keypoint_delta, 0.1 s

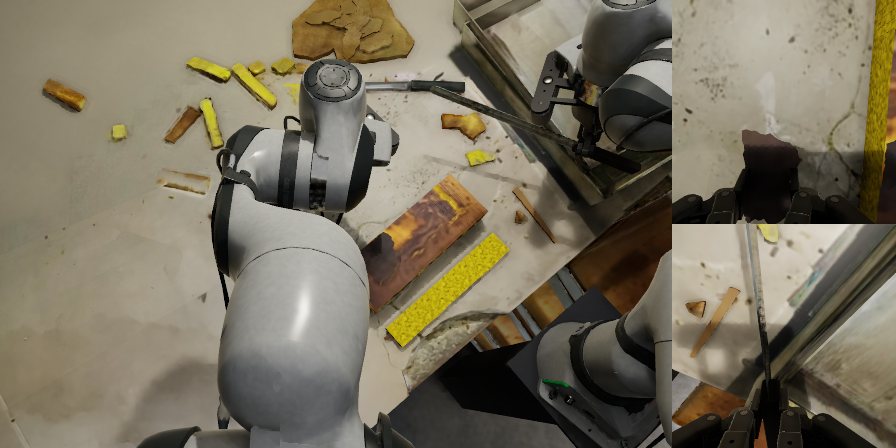R 443 806 403, 27 96 -10, 37 0 93, 17. L -6 852 343, 0 100 1, 67 1 -74, 36. Camera 943, 0 95 31, 100 0 0

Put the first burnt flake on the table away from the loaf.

R500500500506500516494500484 L472529529497500498504501493
